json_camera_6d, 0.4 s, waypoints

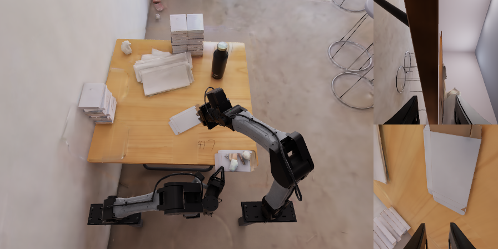R 57 -39 991, -47 -2 88, 40 88 23, 21. L 152 206 1007, 39 -80 45, 0 -49 -87, 33. Camera 986, -1 -47 -88
{"right": {"position": [0.057, -0.039, 0.991], "rotation": [0.786, -0.466, 0.407, 0.403, 0.885, 0.234], "gripper": 0.021}, "left": {"position": [0.152, 0.206, 1.007], "rotation": [-0.919, -0.342, 0.197, -0.003, -0.494, -0.870], "gripper": 0.033}}

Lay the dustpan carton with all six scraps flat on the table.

{"right": {"position": [0.057, -0.039, 0.991], "rotation": [0.786, -0.466, 0.407, 0.403, 0.885, 0.234], "gripper": 0.021}, "left": {"position": [0.150, 0.229, 0.993], "rotation": [-0.916, -0.347, 0.200, -0.004, -0.492, -0.870], "gripper": 0.033}}
